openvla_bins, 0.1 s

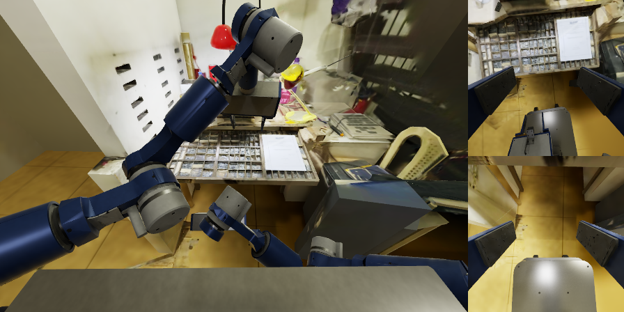R -42 233 602, 1 29 96, 100 -1 0, 86. L 46 -104 532, 9 32 94, 99 9 -12, 86. Base. Head 0 42. Camera 513, -1 -75 -66

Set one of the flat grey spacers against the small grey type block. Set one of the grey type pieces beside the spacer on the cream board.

128 128 128 128 128 128 255 128 128 128 128 128 128 255 132 128 128 128 128
